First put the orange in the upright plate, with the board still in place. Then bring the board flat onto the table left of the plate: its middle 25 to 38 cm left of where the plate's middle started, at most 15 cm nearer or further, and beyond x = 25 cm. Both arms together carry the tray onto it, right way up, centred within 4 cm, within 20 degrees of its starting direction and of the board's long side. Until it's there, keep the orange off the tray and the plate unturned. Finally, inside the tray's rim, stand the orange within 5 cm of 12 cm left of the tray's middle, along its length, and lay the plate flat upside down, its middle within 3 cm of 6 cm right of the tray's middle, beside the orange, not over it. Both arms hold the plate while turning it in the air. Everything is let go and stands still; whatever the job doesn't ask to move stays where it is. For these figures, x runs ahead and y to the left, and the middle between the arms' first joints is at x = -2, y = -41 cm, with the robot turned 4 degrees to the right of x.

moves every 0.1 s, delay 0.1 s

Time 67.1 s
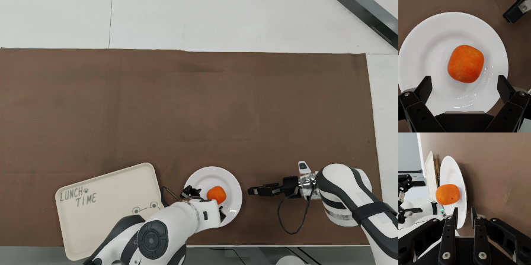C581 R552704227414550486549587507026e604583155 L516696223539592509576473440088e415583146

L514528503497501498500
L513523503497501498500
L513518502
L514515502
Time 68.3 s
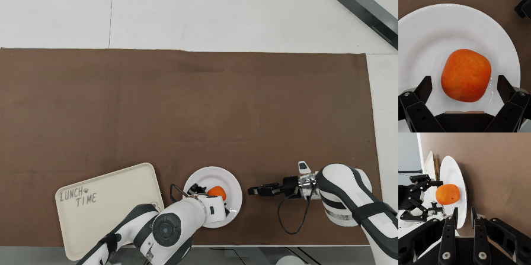C581 R552704227414550486549587507026e604583155 L521707223539592507575473440088e418586160

L507507503
L507507503
L507507503
L506506503
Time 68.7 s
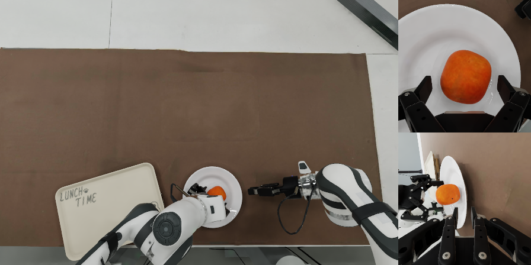C581 R552704227414550486549587507026e604583155 L521708223540591507575472440088e418587161

L505505502
L503503502
hold
hold
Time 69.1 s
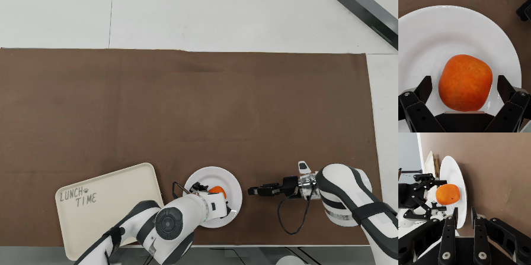C581 R552704227414550486549587507026e604583155 L523710224541591505575470441088e419588164

L499498499
L498498499
L498498499
L497498500
L497498500
L497498500
L497498500
L497498500
L497498500
L497499499
L497499499
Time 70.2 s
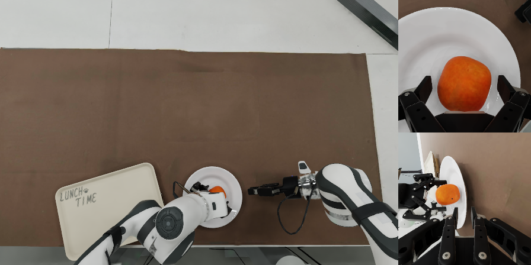C581 R552704227414550486549587507026e604583155 L523709224541591506575470441088e419588164

L497500499
L497501498
L497502498
L498502498
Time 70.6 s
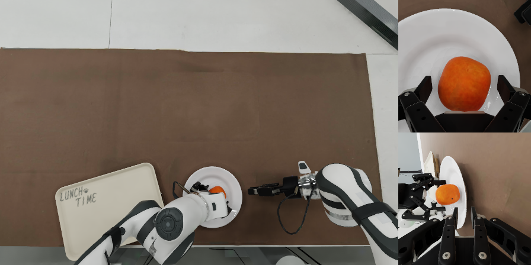C581 R552704227414550486549587507026e604583155 L523709224541591506575471440088e419588163

L499501499
hold
hold
hold
L500500500500500500460
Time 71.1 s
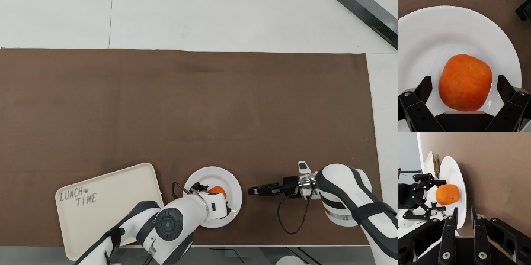C581 R552704227414550486549587507026e604583155 L522709224541591506575471440088e419587163

L500500500500500500460
L500500500500500500460
L500500500500500500460
L500501499500500500460
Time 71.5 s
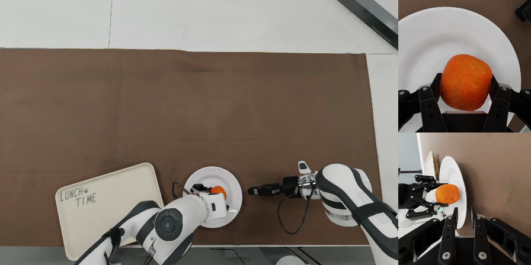C581 R552704227414550486549587507026e604583155 L522709224540591506575471440063e419587163

L500501500500500500460
L500501500500500500460
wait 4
L495478499
L490455498
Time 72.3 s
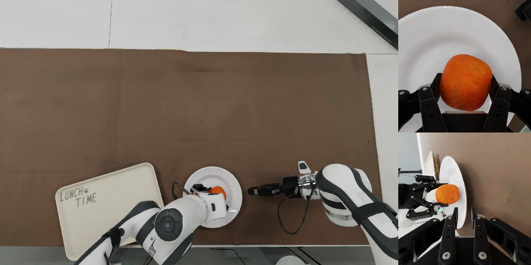C581 R552704227414550486549587507026e604583155 L522709224540591506575471440063e418587160

L476444496500503500490
L465439494501506500490
L457452491502508500490
L452469490502509500490
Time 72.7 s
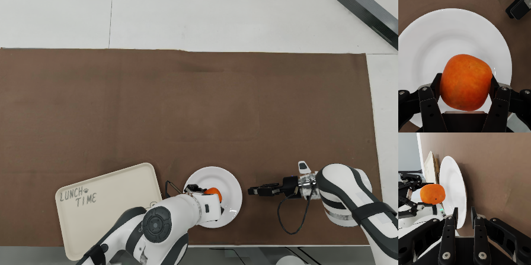C581 R552704227414550486549587507026e604583155 L514695223540592502571470436063e415584148

L450482490502509499490
L466490492501506498490
L468492492501507498490
L469493490500508498490
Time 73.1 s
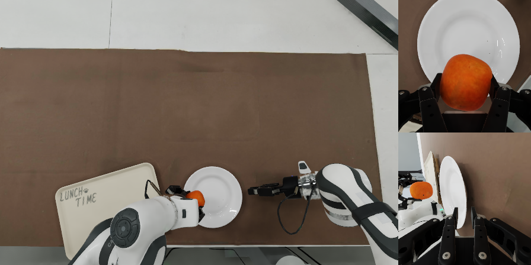C581 R552704227414550486549587507026e604583155 L499693221539592500566473430063e412582134

L464492488500510497490
L471491490500508497490
L469490490501508497490
L468489488501509497490
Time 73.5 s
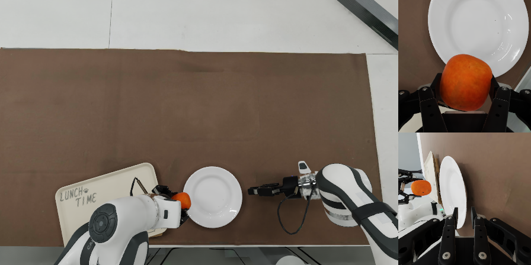C581 R552704227414550486549587507026e604583155 L487693220538592496559472424063e409583129

L463490487501510497490
L471490489501508496490
L470490489501508496490
L468490489501509497490
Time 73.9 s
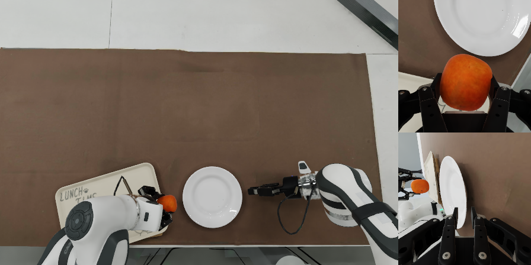C581 R552704227414550486549587507026e604583155 L476693217538592492552472419063e407583123

L463490489501510497490
L469491492501508498490
L465492492502509499490
L460493492502510500490
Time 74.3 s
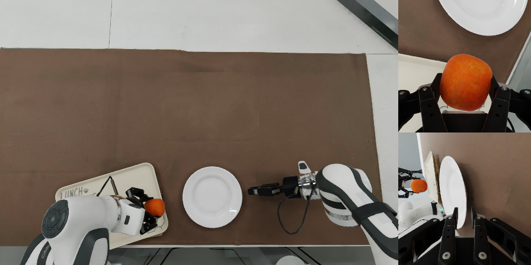C581 R552704227414550486549587507026e604583155 L466693215540591488544470415063e404584119

L454493492502511500490
L462492494502509500490
L461492494502509500490
L459493493502510501490
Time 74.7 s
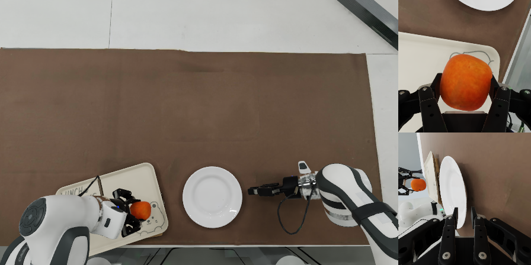C581 R552704227414550486549587507026e604583155 L454692212539591484535470412063e402585116

L454493493502511501490
L462493495502509500490
L461493495502509500490
L459493494502510500490
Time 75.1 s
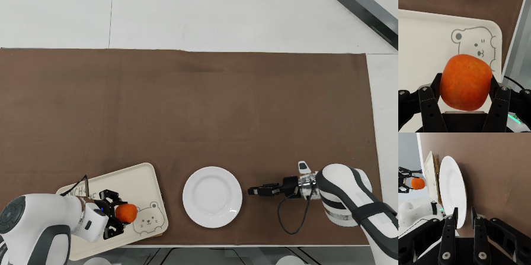C581 R552704227414550486549587507026e604583155 L442692211537591481527470408063e401585114

L454493493501511500490
L462493494501508500490
L461493495502509500490
L459494494502510501490
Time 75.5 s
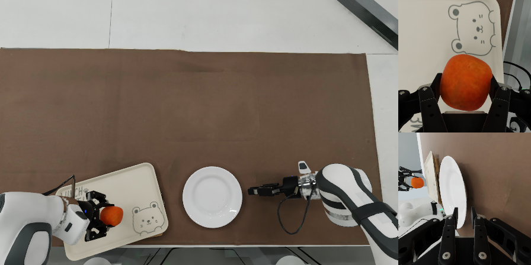C581 R552704227414550486549587507026e604583155 L430692209535591477518469406062e401585113

L454494493502511501490
L462493495502508500490
L461493495502508500490
L458494495502510500490
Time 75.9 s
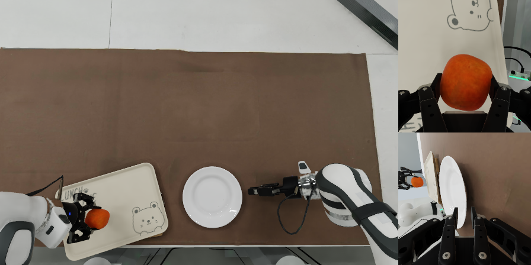C581 R552704227414550486549587507026e604583155 L418693206533591474509470405062e400586113

L453494494502511500490
L463493497501508500490
L463496498501507500490
L461499499501508501490
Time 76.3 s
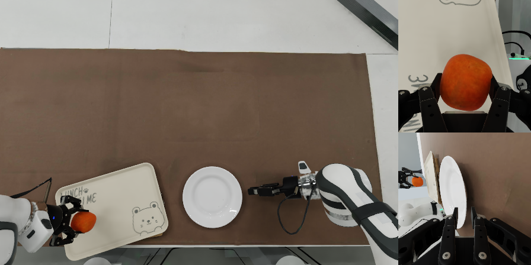C581 R552704227414550486549587507026e604583155 L407694204531591472500470404062e400586112

L459501499501508501490
L466507500500506501490
L474512501499504500490
L480516502
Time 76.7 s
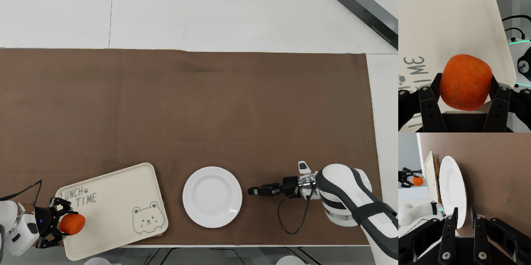C581 R552704227414550486549587507026e604583155 L398695202530591472495472404062e399585113

L483517504
L485515505
L488513505
L489512505
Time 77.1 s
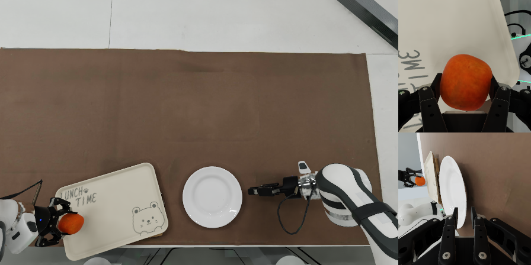C581 R552704227414550486549587507026e604583155 L396699202530591470494471405062e399584116

L490512505
L490512505
L490512505
L490509505
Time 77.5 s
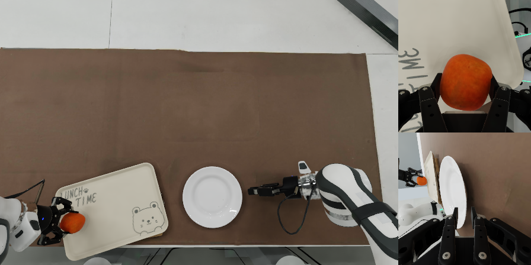C581 R552704227414550486549587507026e604583155 L396702201530591470494471405062e398584118

L491506506
L491504506
L491502506
L491502506
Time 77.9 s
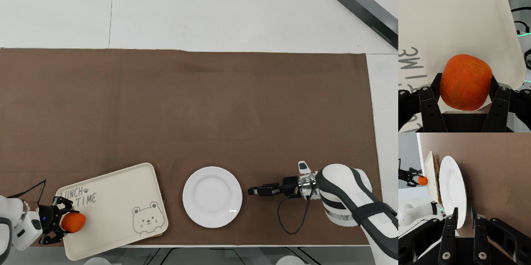C581 R552704227414550486549587507026e604583155 L396703201530591470494470405062e398584119

L491502506
L492501505
L494500504
L496499504
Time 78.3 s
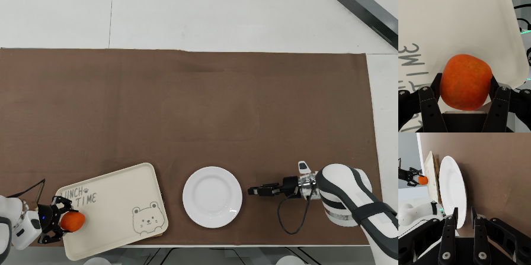C581 R552704227414550486549587507026e604583155 L394704202529591470494471405062e398584120

L498498503
L499499502
hold
hold
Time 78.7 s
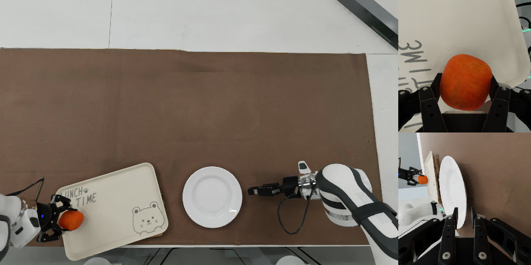C581 R552704227414550486549587507026e604583155 L393704203529591470493471405062e398583121

hold
L501499499
L501499499
L501499499
L501499499
L501499499
L501499499
L501499499
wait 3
L501499500501500500526
L501499500501500500526
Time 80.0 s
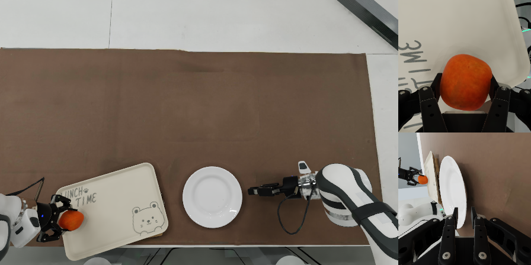C581 R552704227414550486549587507026e604583155 L393704203529591470493471405062e398583121

L501499500501500500526
L501499500501500500521
L501500499501500500508
hold
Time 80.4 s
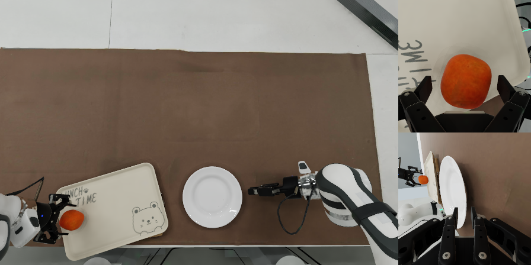C581 R552704227414550486549587507026e604583155 L393704203529591470493471405088e398583121

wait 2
L501500498
L501501498
L501501498
L501502498
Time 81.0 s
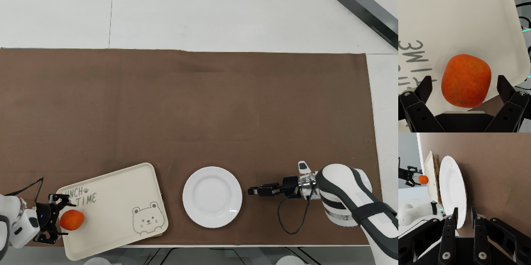C581 R552704227414550486549587507026e604583155 L393703203529591471493471404088e398583120

R494504499 L497490502
R487507498 L494478507
R481511497 L490467511
R477515498 L486460514
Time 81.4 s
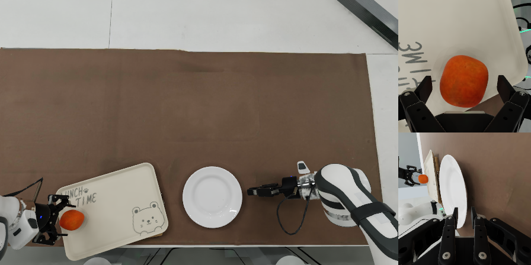C581 R550704226415550485550587508026e604583155 L393700204529591471493472404088e398584119

R476516500 L484461515
R477517501 L484465514
R479517502 L486472512
R484515504 L489482509
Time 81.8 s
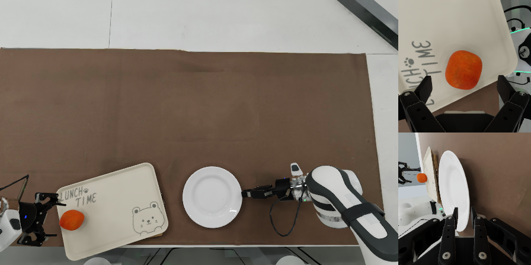C581 R545706225415550485550586507026e602583156 L390689207529591472492473404088e398584117

R486515505 L490485508
R487514505502502501500 L491487507498498501500
R487513505502502501500 L491487507498498501500
R487513505502502501500 L490488507498498501500
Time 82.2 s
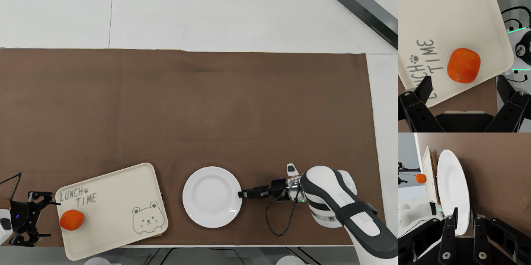C581 R543708224415550485550586506026e601583157 L389685208529591472492473404088e398584117

R487513504502502501500 L491489507498498501500
R488514504503501501500 L491489508498498501500
R488514504503501501500 L491489508498499501500
R489513504 L492491507497499501500
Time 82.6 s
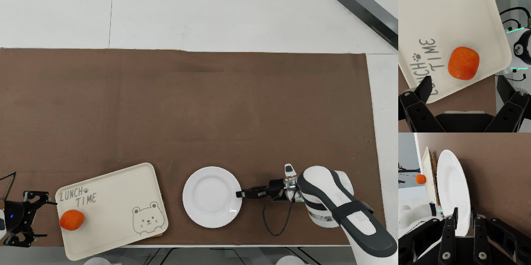C581 R541708224415550485550586506026e601583157 L388682209529592472492473404088e398584117

R491512504 L493494506497499501500
R492511504 L493497506497498501500
R493510505 L494499506498498501500
R493510505 L494500506498498501500
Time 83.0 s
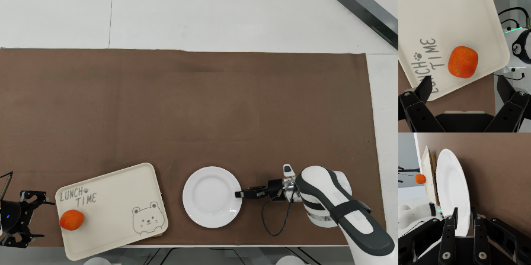C581 R541709224415550485550586506026e600584158 L388681209529591472492473404088e398584117

R493510505 L494500506498498501500
R494510503 L495500505497498501500
R496507502 L496501505
R498503502 L498502504
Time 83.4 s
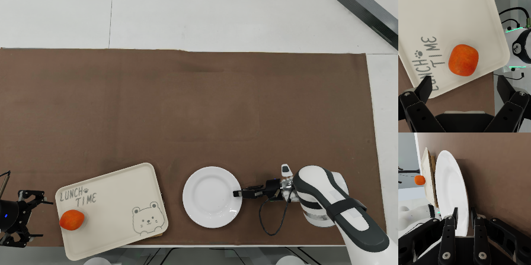C581 R539712224415550486550586507026e600584160 L387680210529591472494472404088e398584118

R500500503 L499502503
R501497504
R501497504
R500497503
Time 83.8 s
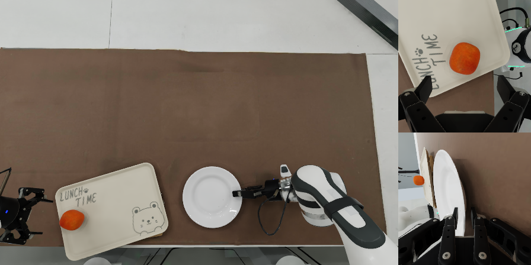C581 R539712225414550487550586507026e599584161 L386681211529591470494470405088e398583121

R499497502 L501499499
R499497501 L501499499
R499498500 L501499499
L501499499
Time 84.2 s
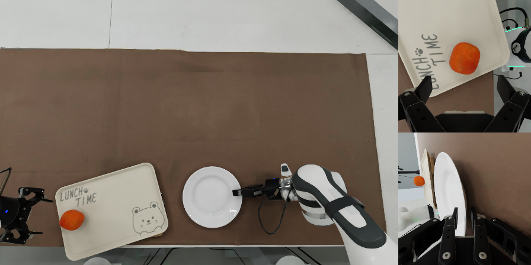C581 R539712226414550487550586508026e599584161 L386681211529591470494470405088e398583121

L501499499
L501499499
L501499499
L501499499
L501499499
L501499499
L501500498
L501500498
L501501498
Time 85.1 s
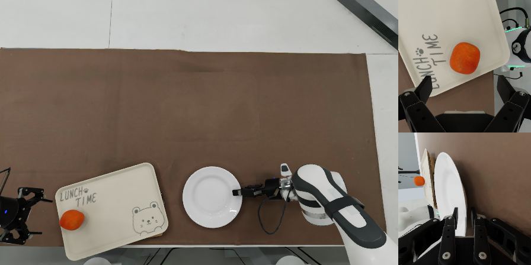C581 R539712226414550487549587508026e599584161 L386680211529591470494471405088e398583121

L501502498
L501502498
L501502499
L501502499
hold
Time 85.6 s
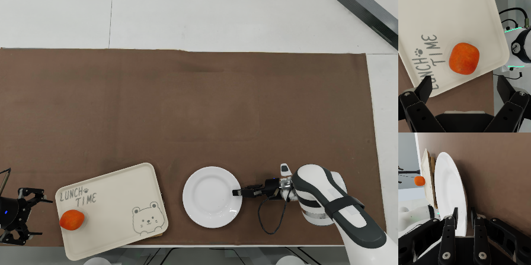C581 R539712226414550487549587508026e599584161 L386681210529591470494470405088e398583120

R501500499500500500473
R501500499500500500473
R500500499500500500475
R500500499500500500492
